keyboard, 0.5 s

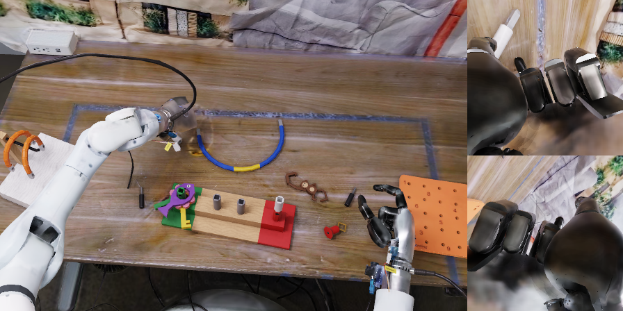R 308 938 461, -53 8 84, -84 2 -54, 31, tips -2 -141 244, -1 -183 244, 9 -146 145, 33 -145 138, 48 -147 128. L -162 1061 713, -36 87 35, 70 0 71, 33, tips -38 148 232, -37 190 232, -13 155 133, 7 158 128, 24 168 121. Camera 1105, 0 86 52, 100 0 0

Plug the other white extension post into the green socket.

R> z4 L> a2 f13 w2 z2
